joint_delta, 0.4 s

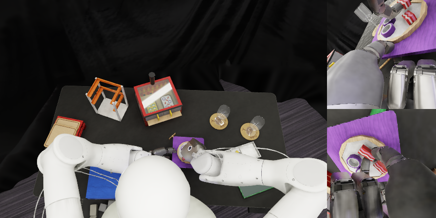R joints 105 -47 -42 121 -107 17 -32, 378 -125 101, 16 -25 -96, -87 -49 -2, 11, tips -45 -89 194, -43 -105 193, -28 -76 99, -8 -78 93, 10 -84 81. L joints 90 -22 -46 93 61 -7 5, 407 -51 75, 25 -97 -5, -8 3 -100, 4, tips -37 93 193, -37 104 193, -19 77 101, 2 79 94, 20 86 84. Camera 63 -15 1165, 46 2 -89, 4 -100 -1

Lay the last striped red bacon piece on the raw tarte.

R510494504508506509504508t499503502i500498501 L500500500500500500500496t500499500i500501500
